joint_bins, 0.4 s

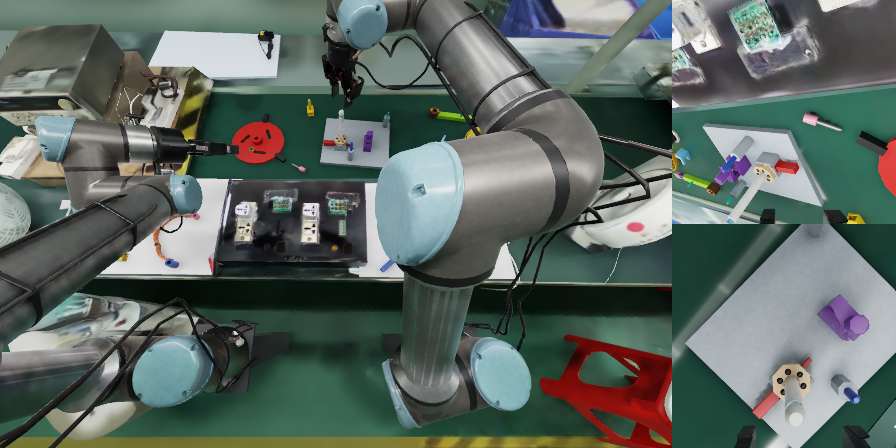R joints 103 -56 60 -94 -90 -117, 684 -11 220, 0 0 -100, -77 -64 0, 52. L joints 92 -89 130 -164 -132 6, 497 274 225, 43 -66 -62, 44 75 -49, 30. Camera 76 1 753, 38 0 -93, 1 -100 0

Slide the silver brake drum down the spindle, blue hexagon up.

103 119 145 138 140 137 150 128 128 128 128 128 128 91
